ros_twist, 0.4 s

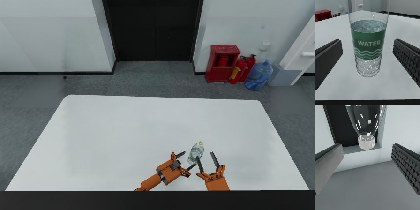R 345 -220 207, 93 26 26, -27 96 1, 66. L 370 -169 105, 54 -79 -28, -83 -56 0, 70. Base. Camera 56 0 889, 66 0 -75, 0 -100 0

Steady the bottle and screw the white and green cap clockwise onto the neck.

right_twist: {linear: {x: -0.019, y: -0.007, z: 0.004}, angular: {x: 0.00, y: -0.02, z: 0.00}}
right_gripper: {position: 0.073}
left_twist: {linear: {x: -0.014, y: 0.023, z: 0.007}, angular: {x: 0.01, y: 0.00, z: 0.00}}
left_gripper: {position: 0.072}
cmd_vel: {linear: {x: 0.000, y: 0.000}, angular: {z: 0.000}}
